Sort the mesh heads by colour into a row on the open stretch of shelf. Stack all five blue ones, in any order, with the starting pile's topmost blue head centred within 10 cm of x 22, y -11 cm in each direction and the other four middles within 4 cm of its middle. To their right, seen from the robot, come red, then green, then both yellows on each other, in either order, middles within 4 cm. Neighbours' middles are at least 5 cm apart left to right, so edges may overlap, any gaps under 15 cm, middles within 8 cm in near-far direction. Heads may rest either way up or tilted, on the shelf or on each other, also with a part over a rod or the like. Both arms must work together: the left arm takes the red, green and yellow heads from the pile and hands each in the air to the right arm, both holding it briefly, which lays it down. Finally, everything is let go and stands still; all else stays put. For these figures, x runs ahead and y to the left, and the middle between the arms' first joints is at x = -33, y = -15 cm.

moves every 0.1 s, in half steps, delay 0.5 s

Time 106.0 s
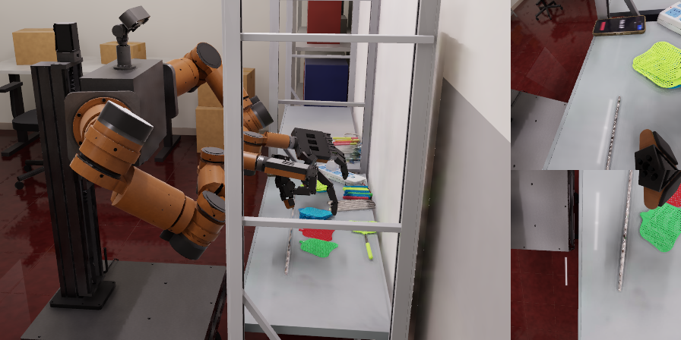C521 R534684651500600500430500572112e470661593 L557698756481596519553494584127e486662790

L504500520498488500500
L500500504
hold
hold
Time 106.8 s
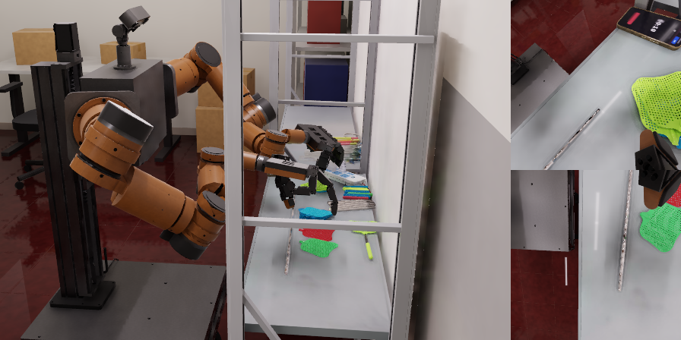C521 R534684651500600500430500572112e470661593 L561699773480598504520500598127e489659788

L445540550510488537500
L458546535507490523500
L474550517503496510500
L485538508
L492524503
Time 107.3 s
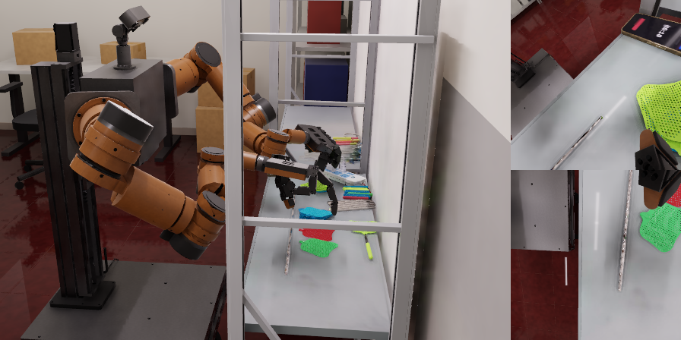C521 R534684651500600500430500572112e470661593 L555702778467594507516499599127e488659788

L496510500
hold
L502500498504502498500
L502500498506506495500
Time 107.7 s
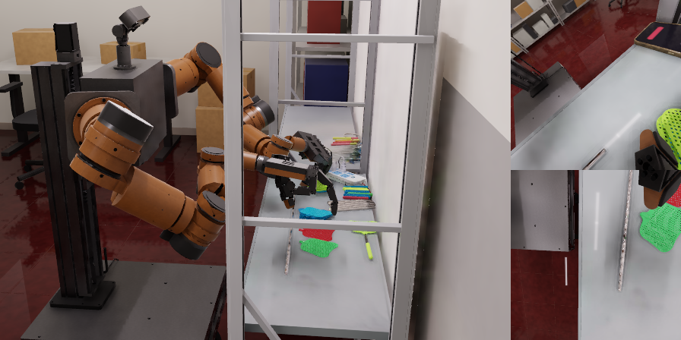C521 R534684651500600500430500572112e470661593 L549712783455589508512497599127e487661788

L502500498506508497493
L502502500506508497493
L500500500504506498491
L500500500502504500492
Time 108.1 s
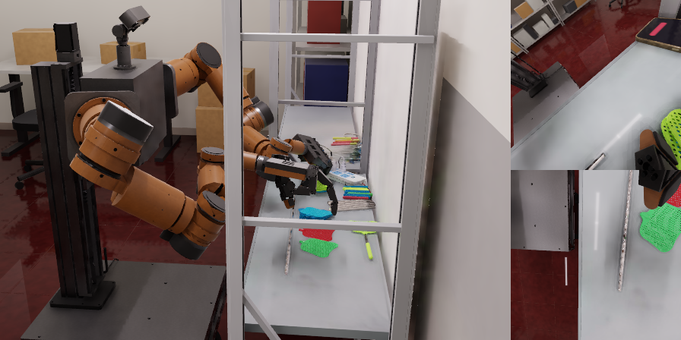C521 R534684651500600500430500572112e470661593 L548713783456589509512495599127e486661789

L502500500502502500483e509496505
L500500500500500500483e509494505
hold
hold
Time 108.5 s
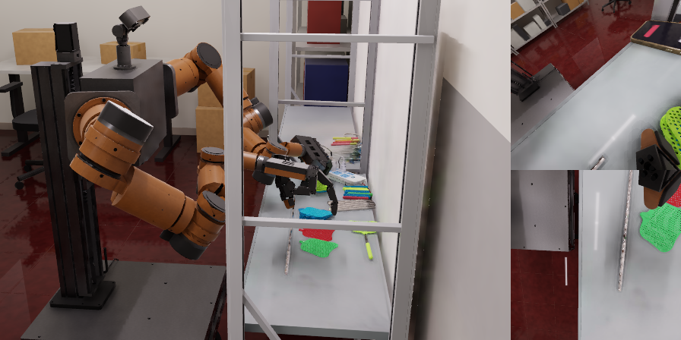C521 R534684651500600500430500572112e470661593 L549713783459590515518492598111e485662789

hold
hold
hold
hold
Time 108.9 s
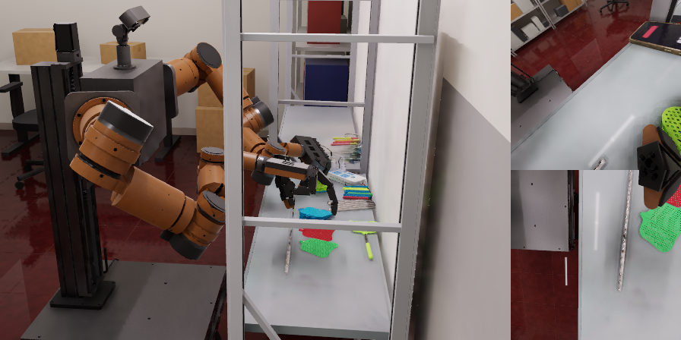C521 R534684651500600500430500572112e470661593 L549713783459590516518491598094e486662790

hold
hold
hold
hold
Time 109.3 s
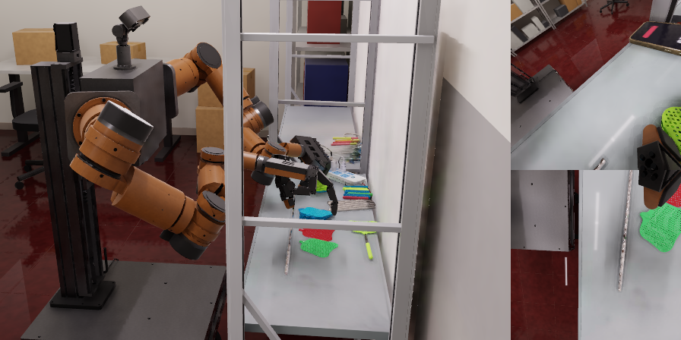C521 R534684651500600500430500572112e470661593 L549713783459590516518491598094e486662790

hold
L500492500
L500482500
L500474496
L499468492
L502480496
L502496500
hold
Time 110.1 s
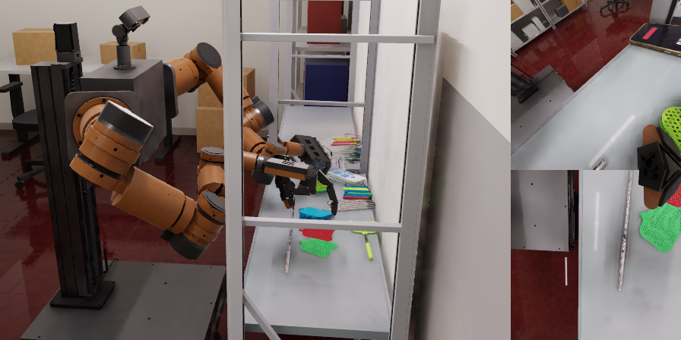C521 R534684651500600500430500572112e470661593 L549711783459590516518491598094e487662790

hold
R502496504513498505500 L499478490500504496500
R505492510525496511500 L498456482497506494500
R507484513542494520500 L499440454491516487500
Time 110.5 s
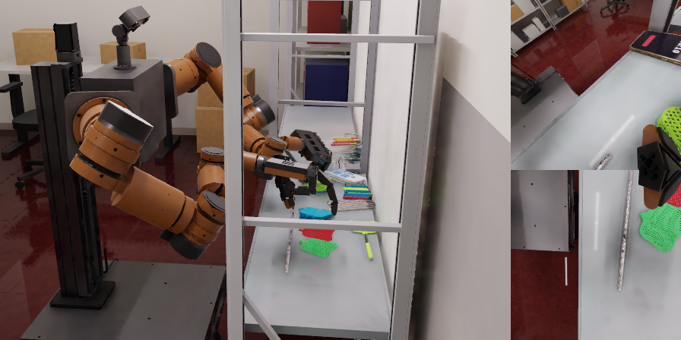C521 R534684651500600500430500572112e470661592 L549707782459590516518491598094e488661790

R512478519559492526500 L498426428488524479500
R514476521564492529500 L494438412485528477500
R514476519564492529500 L493450400483532476500
R514478519564492529500e475528456 L493454400483534474500
R514480521562492529500e470530465 L493456398483534474500
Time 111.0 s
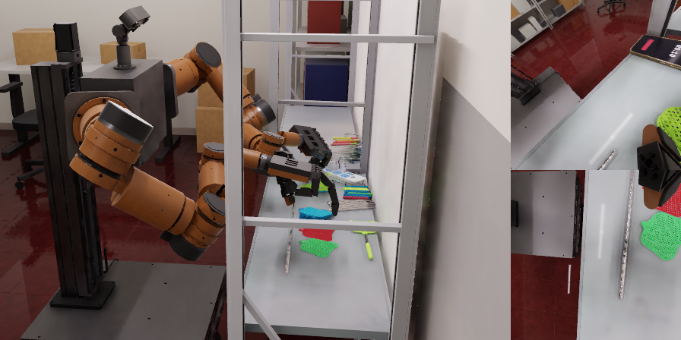C521 R535681654490597521429479567112e470662587 L548698776465593515525493597094e488660790

R515480523564492529500 L493458398483532476500
R516482520564492529500 L493456398483532476500
R516484520564492529500 L493456400483534474500
R515484523564492529500 L493458400483532474500
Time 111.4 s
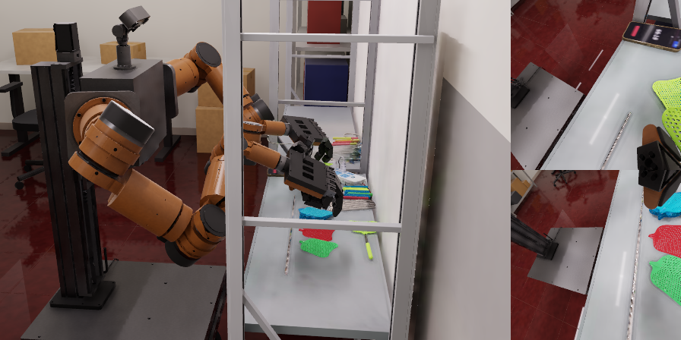C521 R538676660467571563435435539112e468666576 L547685755487599509546498589094e486660788

R515486525562492529500 L491458400483532476500
R515486525564492529500 L493456400483532476500
R515486525562492529500 L494458404485530475500
R515488527560492530500 L494460408487530475500
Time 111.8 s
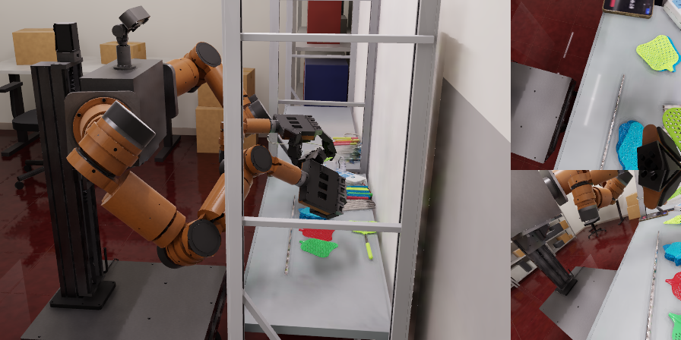C521 R541671666450523584452413495112e462672571 L546675732509600495567498574094e484661787

R512490519545494521500 L497470432490522481500
R511492511528498515500 L497480458493514489500
R507494507515500508500 L498490480497508494500
R502498502
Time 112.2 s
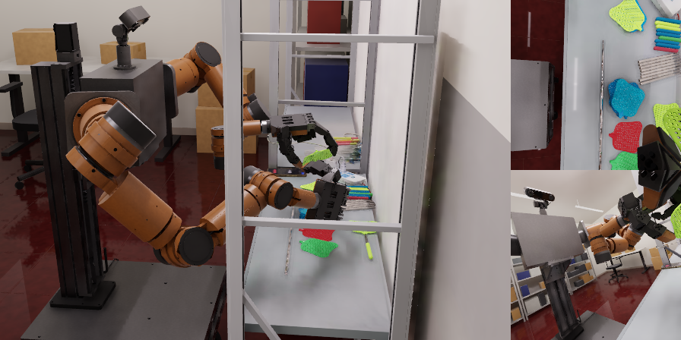C521 R544668672445469578474418449112e459674572 L545666709524594478582492556095e484660787

hold
hold
hold
R483490514501502506500
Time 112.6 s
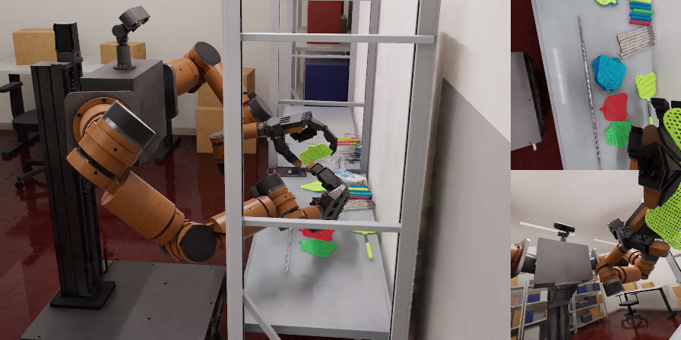C521 R546666675448445566485430430112e460674576 L544661698530590469588486546095e486659786

R469480530503506512500
R456474543503506510500
R453468549503506508500
R468476536
R484484520e500498498
R495492507e507496487
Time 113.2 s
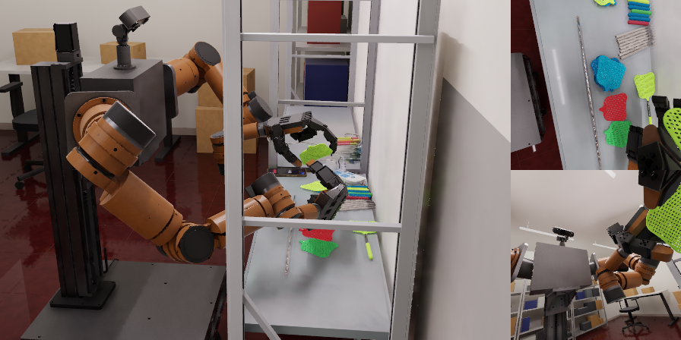C521 R543663678453441566486431429112e457676578 L544661698530590469588486546095e486659787

R498502500
R502502500498502500500
R502502502498506498500
R500500502498506498500
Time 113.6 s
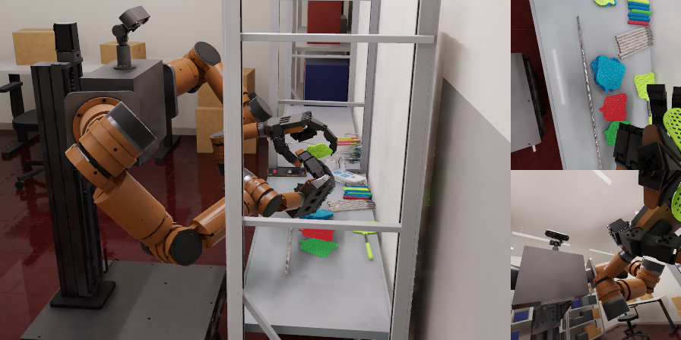C521 R536657686457438566487432428112e451680582 L544661698530590469588486546095e486659787

R500500502496506498500e499500492
R502500502498504498491e503498488
R500504502496502496491
R500500500498502500487
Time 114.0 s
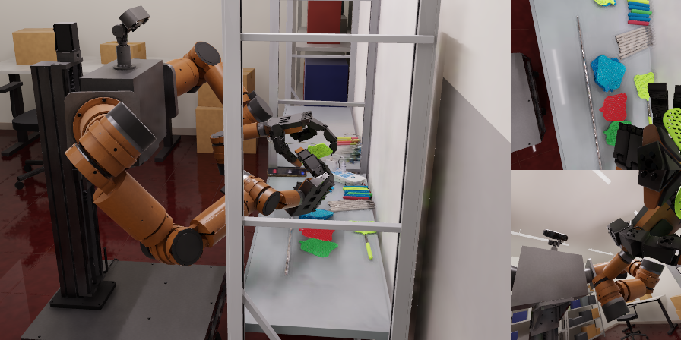C521 R537658686458440568485431429112e451679581 L544661698530590469588486546095e486659787

R498500500500500500487
hold
hold
hold
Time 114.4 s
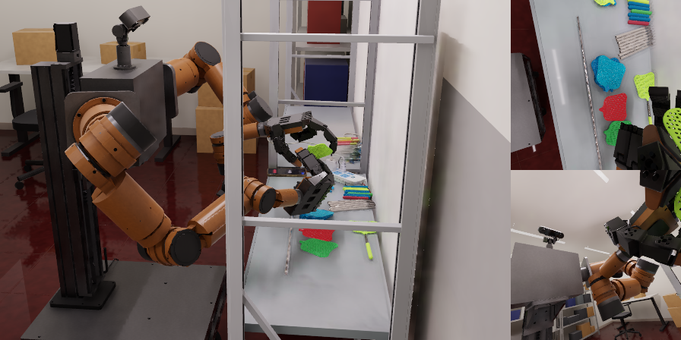C521 R537658686460442571481429432102e450680581 L544661698530590469588486546095e486659787

hold
hold
hold
hold
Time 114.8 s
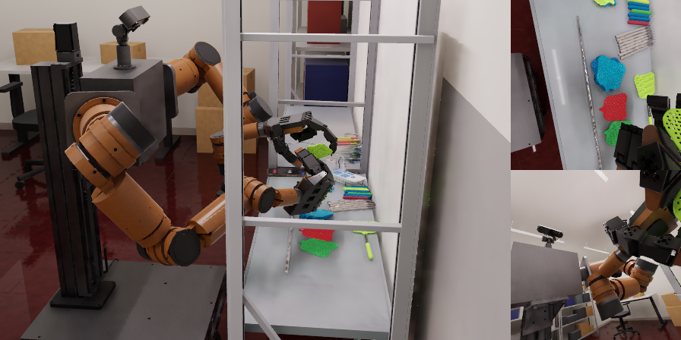C521 R537658686460442571482429432090e450680581 L544661698530590469588486546095e486659787

hold
hold
L500500500500500500526
L500500500500500500526
L500500500500500500507
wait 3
L496484504
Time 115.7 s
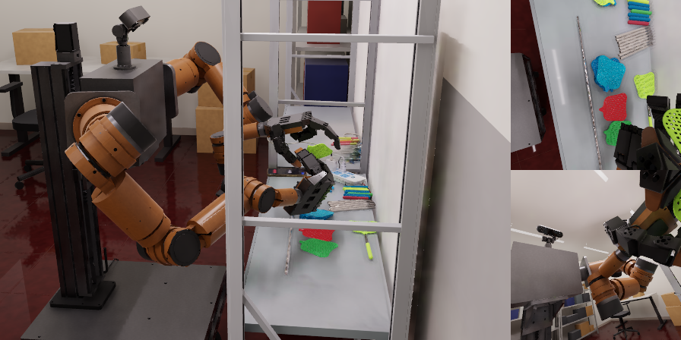C521 R537658686460442571481429432090e450680581 L544661698530590469588486546120e486659787

L491470511
L495474543505490510500
L500484572510480519500
R501506492488500497500e515490470 L513516581513474525500
R500514484475502495500e524486459 L525548586515470529500
R499526470456502487500 L528556588515468529495
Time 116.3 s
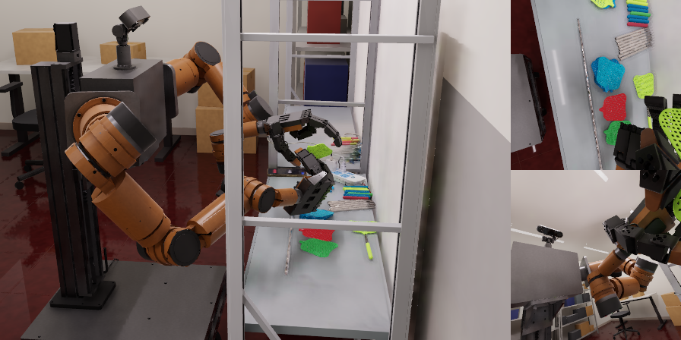C521 R537658686460442571481429432090e450680580 L543657702530591471587487547120e487658787

R500532460442502484500 L528558590517468528495
R501530456438504483500 L527558586517468528500
R499530454436502483500 L527554584517468528500e516482496
R499532454436502483500 L521538562512478521500e518482500
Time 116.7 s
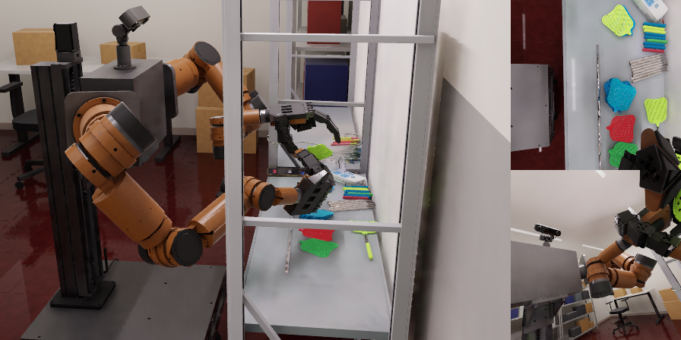C521 R537661683459455579479421443090e454677576 L547663721515598487577497564118e487657786

R501530456436504481500 L516522540507486513500
R501532454438504483500 L506512519503492506500
R499534452438502483500
R498538446436502483500
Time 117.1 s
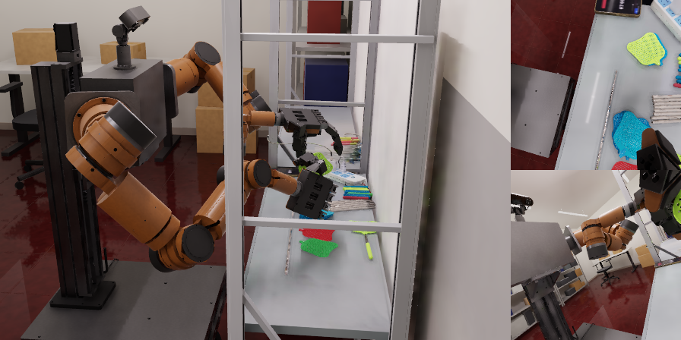C521 R536669673458504591467406488090e463670571 L552675739495600502560502580115e488656785

R500542442436502483500
R497544436438502485500e506492536
R496546430440504484500e496506533 Le510490503
R495550432442504484500 Le513490505
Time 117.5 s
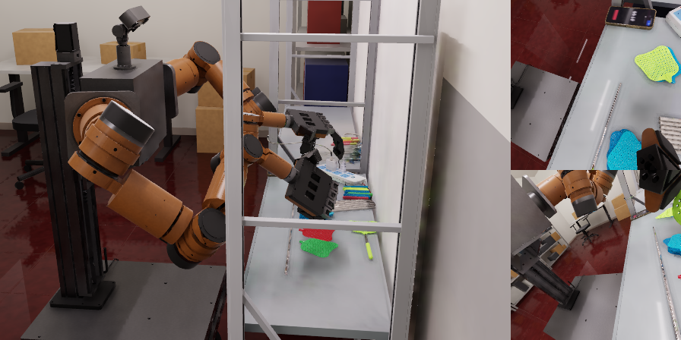C521 R536678661464553577455418536090e472662573 L554677743491600503555502583115e489654785

R494552430442502486500
R496554428442502486500
R496558430442502484500e478524519
R496566446457502489500e469532515
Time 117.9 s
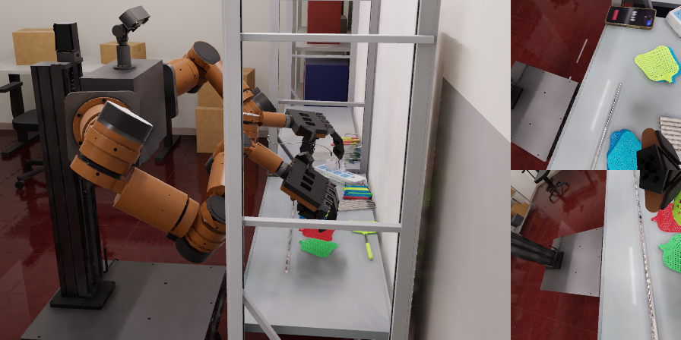C521 R536688646475587542448451570090e474659579 L554678743491600503555502583115e490654785

R496574464471502493500
R498556480484502498500
R498536496
R498516500 Le508492503
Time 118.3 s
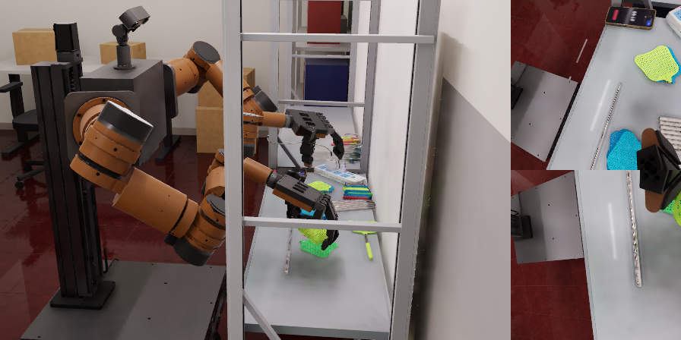C521 R535699631485599504446489583090e472660582 L554677743491600503556502583115e491653785

R500504500 Le508492503
R500500500500498500523
R500500500500498500523
R500500500500500500506
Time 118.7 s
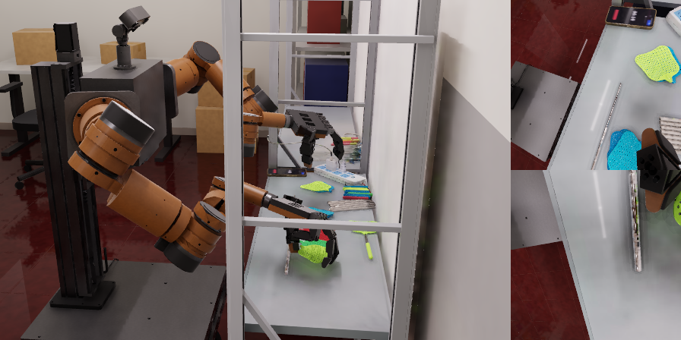C521 R535711627487599491447501585090e468665584 L554678743491600503555502583115e491653786

hold
hold
hold
hold
